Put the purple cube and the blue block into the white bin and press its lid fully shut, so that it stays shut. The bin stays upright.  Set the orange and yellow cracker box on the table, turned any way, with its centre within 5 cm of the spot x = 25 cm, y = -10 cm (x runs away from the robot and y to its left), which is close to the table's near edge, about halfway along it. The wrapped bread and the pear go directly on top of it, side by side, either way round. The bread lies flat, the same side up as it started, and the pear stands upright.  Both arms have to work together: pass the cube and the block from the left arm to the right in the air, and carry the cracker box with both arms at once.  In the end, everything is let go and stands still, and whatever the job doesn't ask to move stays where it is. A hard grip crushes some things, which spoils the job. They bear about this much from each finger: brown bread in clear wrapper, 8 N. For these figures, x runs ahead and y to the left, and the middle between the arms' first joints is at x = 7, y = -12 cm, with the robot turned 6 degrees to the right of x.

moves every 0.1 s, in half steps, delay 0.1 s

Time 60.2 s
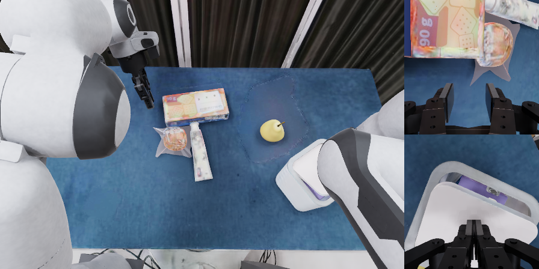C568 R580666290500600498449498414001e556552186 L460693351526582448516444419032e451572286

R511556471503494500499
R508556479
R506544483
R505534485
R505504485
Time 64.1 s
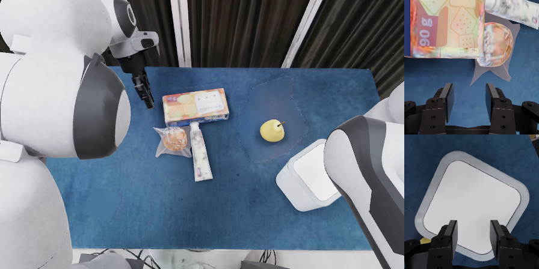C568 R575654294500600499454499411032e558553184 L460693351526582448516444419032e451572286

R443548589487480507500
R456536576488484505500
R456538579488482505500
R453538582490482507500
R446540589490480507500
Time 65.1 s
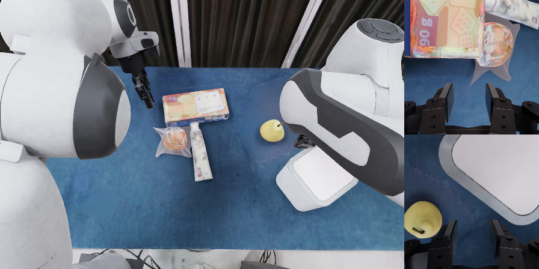C568 R559668315494599487473486405032e562547220 L460693351526582448516444419032e451572286

R448540582493482507500
R446542583491482508500
R440544588491480508500
R448536576491482508500
R446540577490482507500
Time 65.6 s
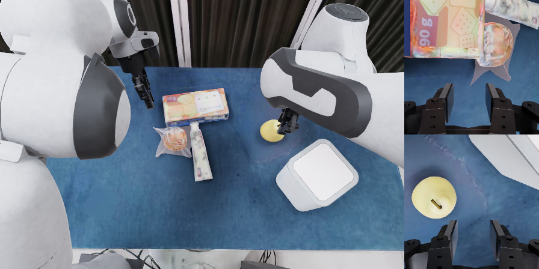C568 R552675327493598482483481403032e561549237 L460693351526582448516444419032e451572286

R444540577488482508500
R439542584488480508500
R447534572490482507500
R444536574488482508500
R444538577488482508500
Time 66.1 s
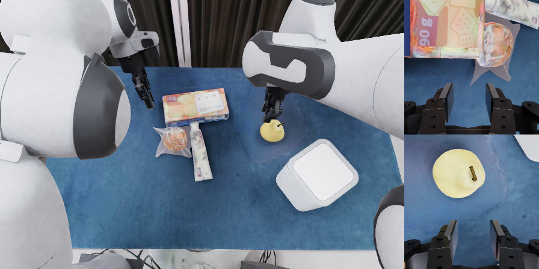C568 R544682338492597476493475403032e560556253 L460693351526582448516444419032e451572286

R440540583488480508500
R448534573491482508500
R448538573490482507500
R451536570490482507500
R454532568491482505500
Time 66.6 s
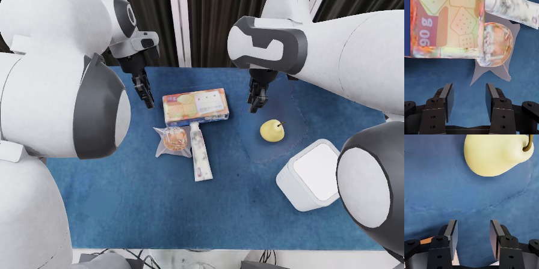C568 R535688348490595470504470405032e559564267 L460693351526582448516444419032e451572286

R460530565491484505500
R467524555494486503500
R474520549494488503500
R479514542496488501500
R483510535497490500500
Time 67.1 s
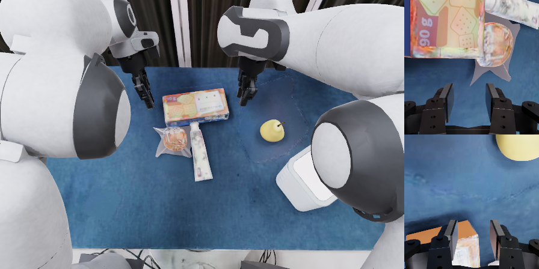C568 R530693356489593465510466406032e557573276 L460693351526582448516444419032e451572286

R483508532497490500500
R486508529499490499500
R486508529499490499500
R488510528499490499500
R491508525497492497500
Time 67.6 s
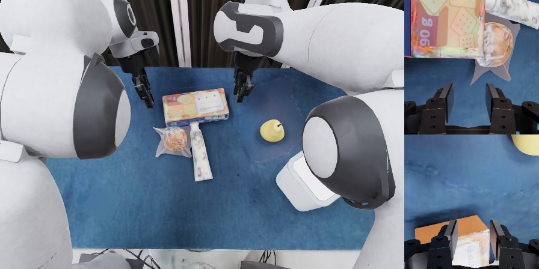C568 R528694359488593464513466407032e557576279 L460693351526582448516444419032e451572286

R495506521497492497500
R498504518499494496500
R500502514500494497500
R501500513500494497500
R500498511500494497500
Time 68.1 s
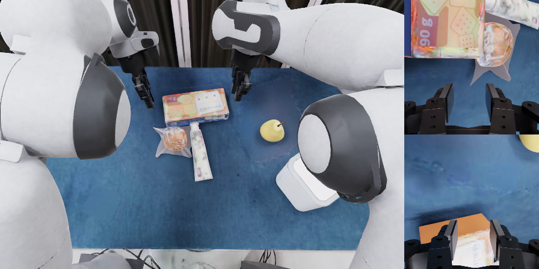C568 R527695360488592463514465408032e556579281 L460693351526582448516444419032e451572286

R500500511500494497500
R500502508
R501502504
hold
hold
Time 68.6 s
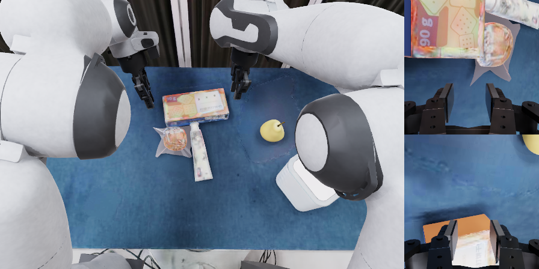C568 R526695361491592463516465408032e556580281 L460693351526582448516444419032e452572286

hold
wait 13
R494524497 L511524503499504499500
R489550497 L521550508499506499500
R489570497 L520568506
R490584501 L517578506
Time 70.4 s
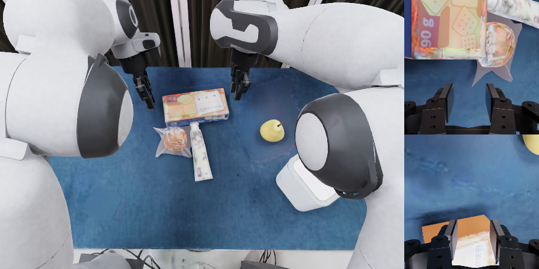C568 R526697361490592462516464408032e556581282 L461697351524582447515443419032e453574287

R496586504 L510572505
R498578507 L506558503
R500562508 L504540504502498493500
R501548510 L505524506503498492500
R493532510 L518510508503496492500
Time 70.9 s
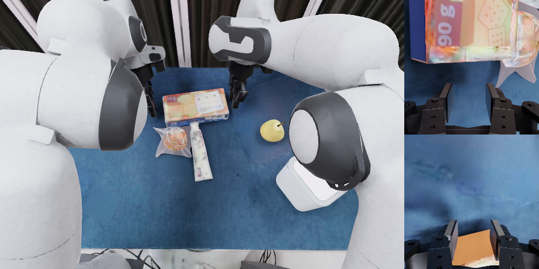C568 R526708359490592461516463409032e556585285 L460709350520581446514443419032e455580292

R485522511 L528502509503496492500
R476518509 L538500511503496492500
R467518506 L545500510503496492500
R462518506 L549500512502496493500
R459520506 L551502510502494493500
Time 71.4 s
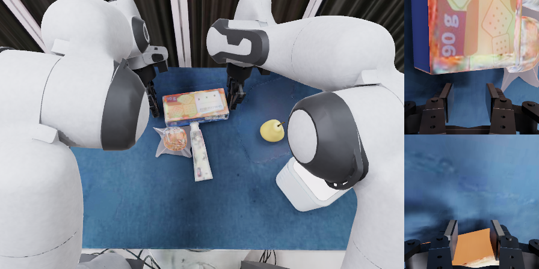C568 R523708359490592461518463409032e555586285 L463709351521582446513443419032e455581292

R460520504504502496500 L548502510502494493500
R462520506504504496500 L546502509500494494500
R467520506 L541502509500492494500
R467520506 L541502509500492494500
R469506510 L541490511502494493500
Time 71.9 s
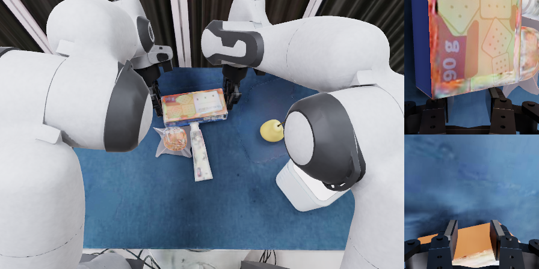C568 R521708359491592462517463409032e554586285 L466709352520582446513443419032e456581292

R468494513 L541476514502494493500
R468474519 L540456520502494493500
R467456523 L537438523499494493500
R465440521 L537422523499494493500
R465430521 L538410520499494493500
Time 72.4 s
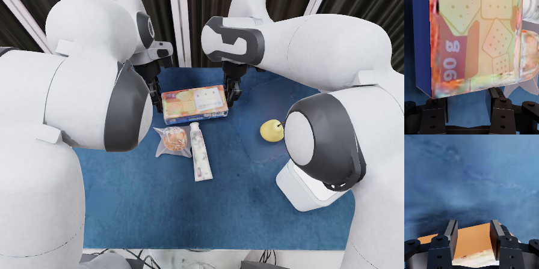C568 R521704362492593463517465408032e554585285 L466705355521582447513444418032e456581292

R464448514 L536426513499494493500
R464468506 L535444503500496494500
R463490499 L535462497499496496500
R462502494 L534474493499496496500
R462506492 L536476491497496494500
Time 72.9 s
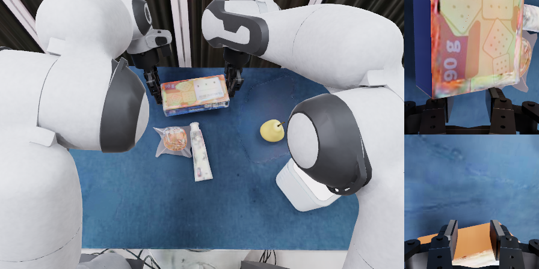C568 R522697364492593464517466408032e554582283 L466699357522582448513444418032e455579290

R462506494 L534476493499496496500
R462506494 L534476493499496496500
R462506494 L534476493499496496500
R460488472 L534458471
R461470449 L531440452499498496500
R459456424497506503500 L531426427499500496500
R458444402497508503500 L529418408
R457442392498510504500 L528416400500500494500
R456450385500510506500 L525426392500500494500
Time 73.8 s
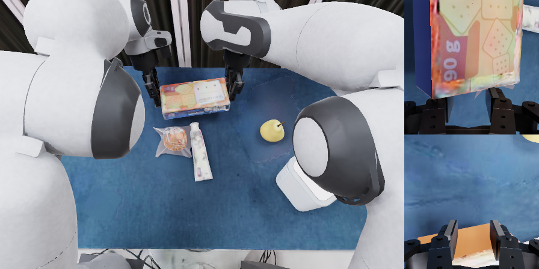C568 R522691356494592462516464408032e555576278 L466692350521582446512443419032e455573285

R455460384501512507500 L524436388
R455470384503512509500 L524448390503500494500
R455480384503514509500 L524462388504502496500
R456488382503514509500 L525470386504502496500
R457492387501514510500 L525476389504502496500
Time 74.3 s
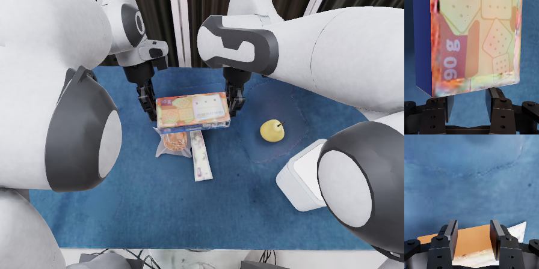C568 R521685338495593462514463408032e555563265 L465686334520581444510442419032e452562273

R457494387501514510500 L527478388504502496500
R456494388503514509500 L525480386504500496500
R454492392503514509500 L524480390506500495500
R456492391504514510500 L524480388506500495500
R456490391504514510500 L524480388507502496500
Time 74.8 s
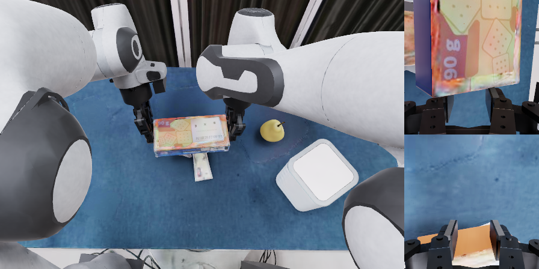C568 R520685320494592462512462408032e555556253 L464685317519580443508441420032e448555263

R457490395505514509500 L524480390507502496500
R458490394505514509500 L525480389507502496500
R458490394505514509500 L525480389507500496500
R457490398505514509500 L524482390507500496500
R457496398507512507500 L524488390507500496500
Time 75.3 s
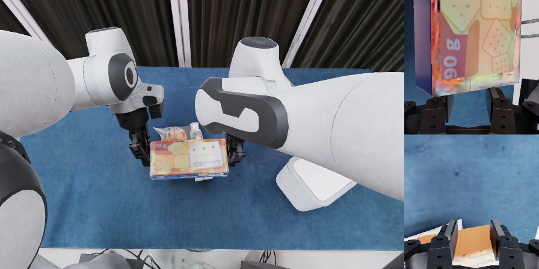C568 R519685301491592461509462408032e555550240 L463685300518580443506441420032e443550252

R457502398507512507500 L524494390506502497500
R458506402507512507500 L524500393507502499500
R458520408507512507500 L525516398507502499500
R459532412507512507500 L525530403509502497500
R459540421507512507500 L523538410507502499500
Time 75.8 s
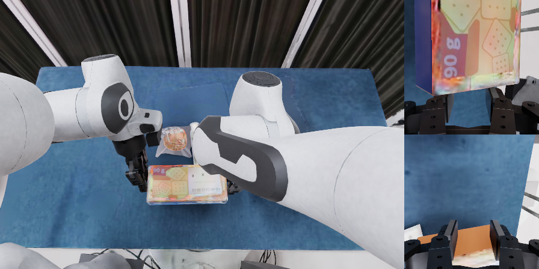C568 R519689284490592462506463407032e555548229 L463688285517580442504441419032e439548243

R457554431504510507500 L523552419506502497500
R459558445504508507500 L524558431506502497500
R462546465504508507500 L526546449506502495500
R462550480503506509500 L528550463504500493500
R462550492503506509500 L526550473502498493500
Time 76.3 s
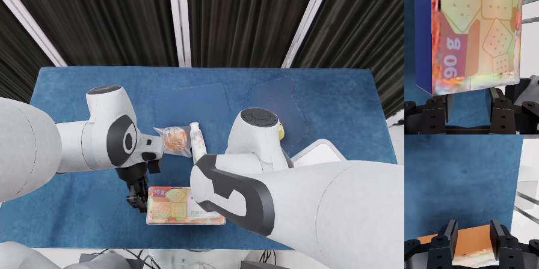C568 R518697273490593464504464407032e553548227 L462696275514581444503443418032e439548242

R462552497503506509500 L525550480
R460544499500506508500 L523542481
R460540501500504508500 L523538484
R462534503500504508500 L526532487
R462530506501504507500 L526528490
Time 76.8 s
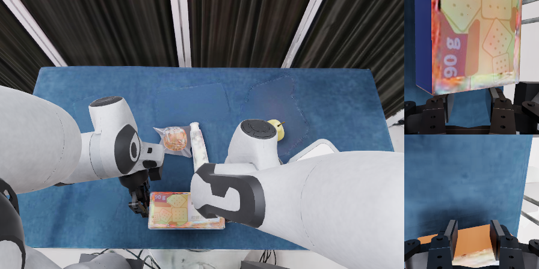C568 R518705271489593464504464407032e552549234 L462704273515581444503443418032e444549249

R461528509501506507500 L526526492
R461528509501506507500 L524524494
R461528509501506507500 L524524494
R461528509501504507500 L524524494
R460522510501504507500 L524518494
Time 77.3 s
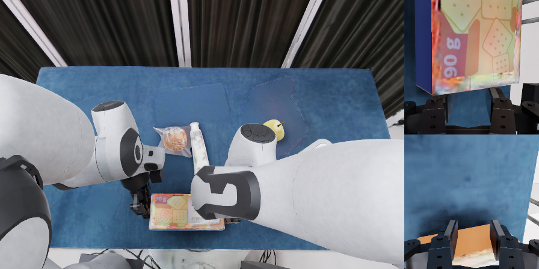C568 R518708271489593464503465407032e551550238 L462707273516582444503443418032e446551252

R461516511500504506500 L524512494
R461512511500504506500 L526508495
R461512511500504506500 L526504495
R461512511500506506500 L526504495
R461512511500506506500 L526504495
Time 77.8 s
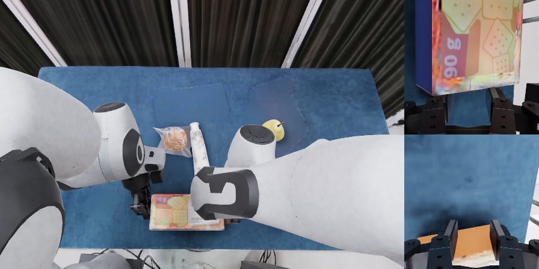C568 R518709271489593464504465407032e551551240 L462709273515581444502443418032e448551254

R461512511500506506500 L526504495
R461512511500506506500 L526504495
R477508508500508506500 L514500495502502496500
R491506505500510506500 L504498496
R504502502500510506500 L493494496502506496500
R520498498500512506500 L482490498500506497500
R534496496501512504500 L473488498500508497500
R546492493501514504500 L463484496500508497500
R538474497503512503500 L471458492499506496500
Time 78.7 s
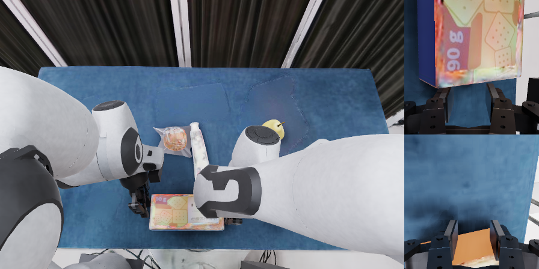C568 R521709270487592464501463407032e552550238 L459709274513582444500444417032e446551253

R528456501504510504500 L479432489499504496500
R517432509504508504500 L494410503502510490500
R514414515504506504500 L506398519506516486500
R524414538510504499500 L517410536511526482500
R536420559514502495500 L521428549513534479500
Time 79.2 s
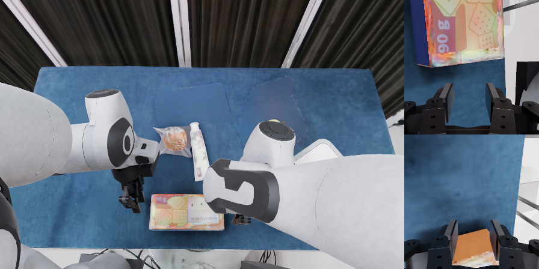C568 R524700271485592464500463407032e554548229 L458698278512582444490445417032e441549247

R532444552513504493500 L514454533509528483500
R533456562513504493500 L513472534508532485540
R533464570512504492500 L514480536508538485540
R525474562507504493500 L513486526505534487540
R527470570507506493540 L516492535505536487538
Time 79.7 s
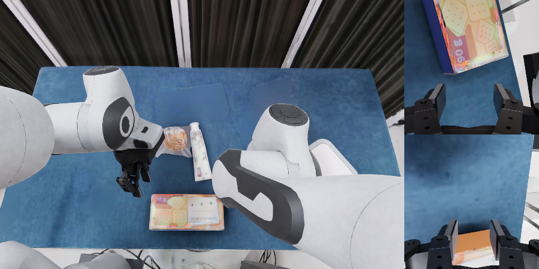C568 R530692281491596472500472404032e556547219 L461691288512585449470454416059e439548242

R530468579507504493540 L517498542506540486526
R523474566506504495540 L512504533503534489514
R526472574509504495539 L516512540503538489500
R530472579510504493526 L518518546505540487500
R523480566506504495513 L517518536503534489500
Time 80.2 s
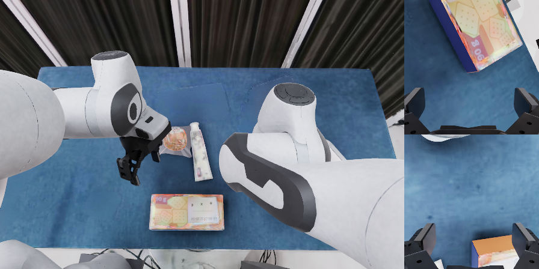C568 R536687292496597478501478402085e556547220 L464690297509587452449463422084e441548245

R526478572507504493500 L520522545505536487500
R527476579507504493500 L524528552508538485500
R522484567506504495500 L521524540505530487500
R524486576506504495500 L525528548506532486500
R528488583506504495500 L529530552508536482500
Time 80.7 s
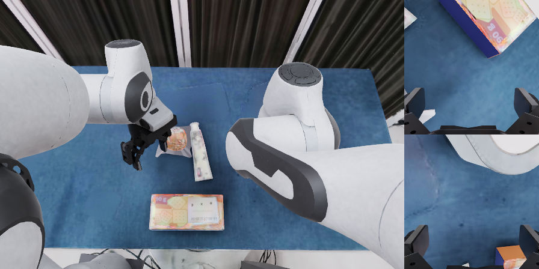C568 R541682303501599485501485401085e557547221 L466692306505589454432470433084e446550252

R523494572504504496500 L528526542506528483500
R525498580506504495500 L532526546508530482500
R529502587507504493500 L535528552508532479500
R523506574506504495500 L531524542505526482500
R524512584507504496500 L532526549506528480500
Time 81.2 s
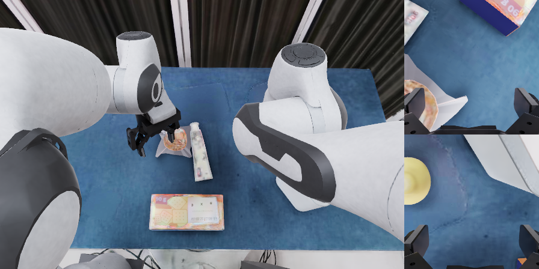C568 R547679314507599489502489401085e558547226 L469695316504591459417480448084e451553258

R527518587510504496500 L531526551506530480500
R524520582510504496500 L528524545506526480500
R521524576509504497500 L527524543505524482500
R517524569507504499500 L524522538505522482500
R515524563507504499500 L521520535505520482500
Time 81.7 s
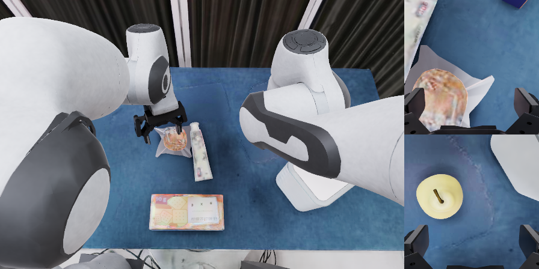C568 R551679324510599494503494400085e559548232 L472698324503592462408488462084e454556263

R514522558507504499500 L520518530505516485500
R510520548506506500500 L518514522503512486500
R508520544506506500500 L516512518502508487500
R508518541504506499500 L516510515502506487500
R508518541504504499500 L516510515502506487500
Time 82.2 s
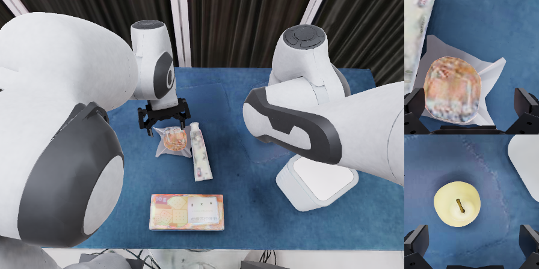C568 R553681330512599497503496400085e560549238 L474700330504593464404493473084e456559267

R508520541506504500500 L516510515502506487500
R508520541506504500500 L516510515502506487500
R506520536506506500500 L515510510500504489500
R503518530504506502500 L511508506502502490500
R502516526504506502500 L510508502500500492500
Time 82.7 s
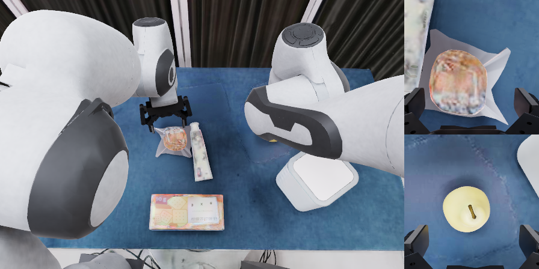C568 R554682333513599498503498400085e561550240 L475700332504593464403495477084e457560268

R502514523 L510506499500498492500
R502512523 L510506499500498492500
R502512523 L510506499500498492500
R502512520 L507504499499498493500
R500510514 L503504497
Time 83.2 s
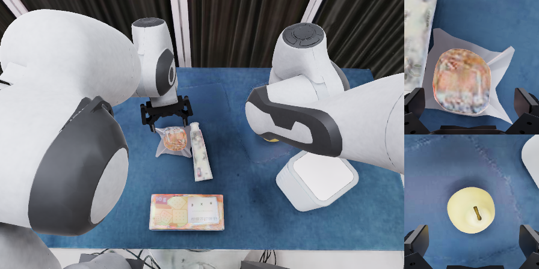C568 R555683335513599499502499400085e561550242 L476701333507593465403498477084e456560269

R497506508
R494502503
R494496500
R494494497
R499494496
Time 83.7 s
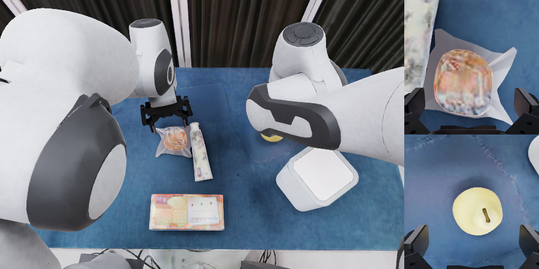C568 R554684336512599499501499400085e562551244 L476701332508593464403499476084e456560270

R500494494
R503494494
R503494494
R503494494
R503494494
R502494496
R502496496
R502496493
R502498493
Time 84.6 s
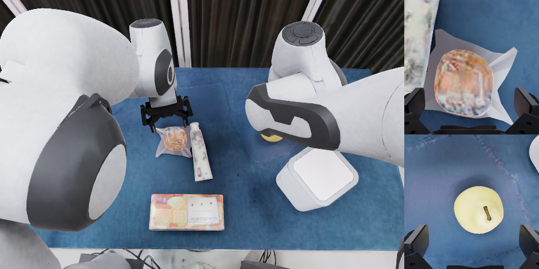C568 R554684337512599500501500400085e562551244 L476701332508593464403499476084e456560270

R502500493
R502502493
R500502494
R500502497
R500500497
